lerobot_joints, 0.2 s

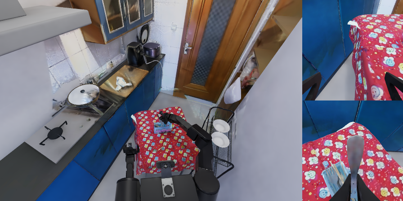R joints -67 23 72 -57 -55 25 29, 648 -53 208, 51 61 -61, 83 -52 18, 8. L joints -5 -6 1 104 6 1 -33, 438 241 97, 92 2 -39, 2 -100 0, 99. Camera -116 79 1253, 70 -4 -71, -7 -100 -1
{"right_j1.pos": -67.4, "right_j2.pos": 23.2, "right_j3.pos": 72.2, "right_j4.pos": -57.2, "right_j5.pos": -54.9, "right_j6.pos": 24.6, "right_j7.pos": 28.7, "right_grip.pos": 8, "left_j1.pos": -4.7, "left_j2.pos": -5.9, "left_j3.pos": 0.9, "left_j4.pos": 104.3, "left_j5.pos": 5.9, "left_j6.pos": 1.1, "left_j7.pos": -32.7, "left_grip.pos": 99}

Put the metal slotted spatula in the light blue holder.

{"right_j1.pos": -65.1, "right_j2.pos": 21.8, "right_j3.pos": 73.5, "right_j4.pos": -54.1, "right_j5.pos": -53.6, "right_j6.pos": 25.1, "right_j7.pos": 26.7, "right_grip.pos": 0, "left_j1.pos": -4.5, "left_j2.pos": -6.0, "left_j3.pos": 1.0, "left_j4.pos": 104.6, "left_j5.pos": 5.9, "left_j6.pos": 1.1, "left_j7.pos": -33.2, "left_grip.pos": 99}
